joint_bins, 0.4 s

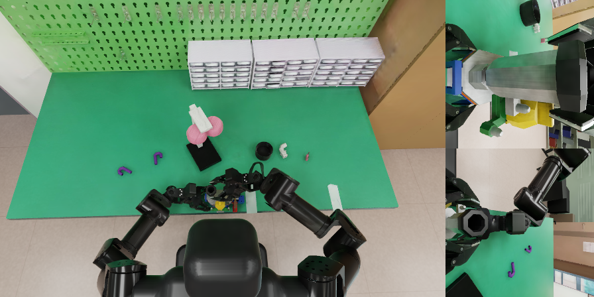R joints -28 -39 53 -110 -25 28 44, 377 37 163, -2 86 -51, 100 2 0, 57. L joints -11 30 -39 -76 11 -9 -57, 378 34 26, 2 -91 -41, -100 -2 -1, 71. Camera 28 -7 1248, 45 0 -89, 0 -100 0

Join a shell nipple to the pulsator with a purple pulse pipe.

128 122 125 124 124 128 131 139 130 134 131 123 131 128 125 172
